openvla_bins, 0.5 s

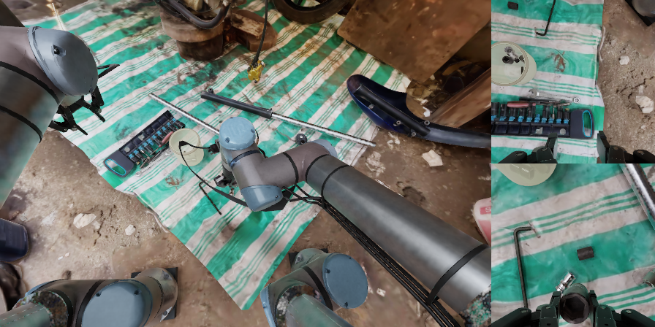R -38 62 694, -7 42 91, 87 -42 26, 33. L -405 -104 524, -7 43 90, -57 72 -38, 48. Camera 766, 7 -42 -91

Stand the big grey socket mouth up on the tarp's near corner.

125 137 112 128 128 128 0 128 128 128 128 128 128 140
